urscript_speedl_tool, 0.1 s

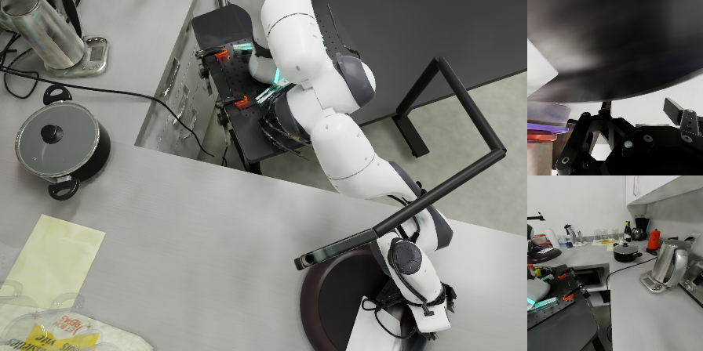R 471 966 -80, 52 73 -44, 65 0 76, 81. Camera 1005, 0 95 33, 100 0 0

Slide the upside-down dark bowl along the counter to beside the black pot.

speedl(in_tool([0.086, -0.045, -0.077, -0.19, 0.09, -0.23]), a=5)
rq_move(19)
